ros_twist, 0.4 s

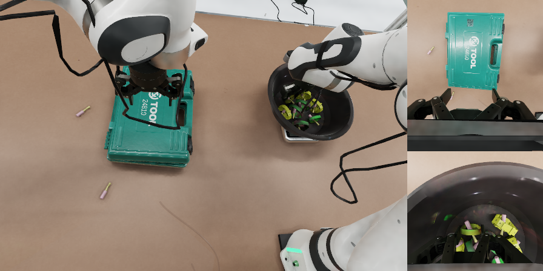R 540 -524 66, 7 -3 -100, 29 -96 5, 46. L 357 -8 265, 0 -7 -100, -2 -100 7, 90. Camera -1 -2 851, 42 -20 -89, -6 -98 20

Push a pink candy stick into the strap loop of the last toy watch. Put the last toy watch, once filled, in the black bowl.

right_twist: {linear: {x: 0.000, y: 0.000, z: -0.027}, angular: {x: 0.00, y: 0.00, z: 0.00}}
right_gripper: {position: 0.006}
left_twist: {linear: {x: 0.001, y: 0.034, z: 0.014}, angular: {x: 0.16, y: 0.01, z: -0.01}}
left_gripper: {position: 0.090}
